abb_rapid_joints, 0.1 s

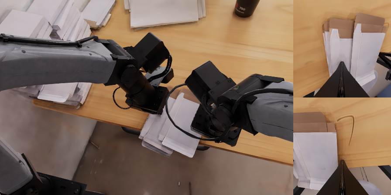R joints 46 102 60 -40 2 60, 235 -76 24, 13 8 -99, -24 -97 -11, 0. L joints -36 105 62 -33 16 -25, 268 62 24, 2 -35 -94, -22 -91 34, 0. Camera 40 -10 558, 43 19 -88, 23 -97 -10
T_ROB_R: MoveAbsJ [45.8,101.5,59.8,-39.5,2.3,60.0], vmax, fine, tool0;
T_ROB_R: g_MoveTo 0.0;
T_ROB_L: MoveAbsJ [-35.7,105.4,61.7,-33.2,15.8,-24.7], vmax, fine, tool0;
T_ROB_L: g_MoveTo 0.0;

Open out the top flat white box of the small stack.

T_ROB_R: MoveAbsJ [46.3,102.3,60.9,-39.8,2.7,60.2], vmax, fine, tool0;
T_ROB_L: MoveAbsJ [-35.5,105.4,61.9,-33.4,15.5,-24.9], vmax, fine, tool0;
